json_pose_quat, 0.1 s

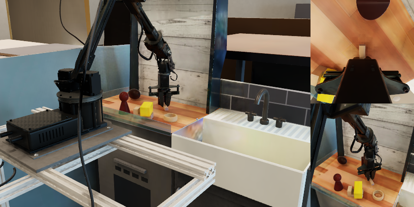R 365 62 31, 1 0 -100, 78 -63 1, 10. Camera -396 -559 329, 72 63 -29, 65 -76 0
{"arm": {"position": [0.365, 0.062, 0.031], "rotation": [0.003, 0.903, 0.431, 0.003], "gripper": 0.010}}

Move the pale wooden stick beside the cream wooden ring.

{"arm": {"position": [0.367, 0.062, 0.027], "rotation": [0.002, 0.903, 0.430, 0.008], "gripper": 0.002}}
